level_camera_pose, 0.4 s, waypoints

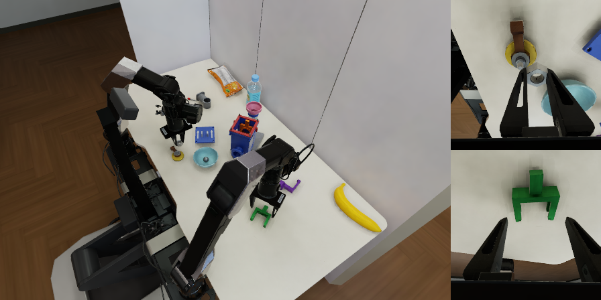R 121 778 395, -7 98 -21, 86 -5 -51, 69. L -177 759 670, 0 100 0, 85 0 53, 23. Camera 831, 0 77 64, 100 0 0
R530694349493598479586495449069 L456690418500600500585500553023

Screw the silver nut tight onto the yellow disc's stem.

R530694349493598479586495449070 L454691415499600500583500556000
